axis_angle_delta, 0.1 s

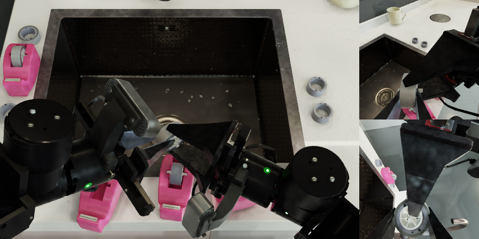R 252 -11 176, 49 87 5, 8 -11 99, 42. L 246 12 183, 48 -78 -41, -85 -53 1, 18. Camera -22 -2 686, 51 -2 -86, -3 -100 1

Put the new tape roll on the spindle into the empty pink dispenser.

right position: 0.0 0.0 0.0; rotation: 0.24 0.13 -0.96 0.2; gripper: 3.1
left position: 0.1 0.0 0.0; rotation: -0.08 0.21 0.97 0.2; gripper: 0.5
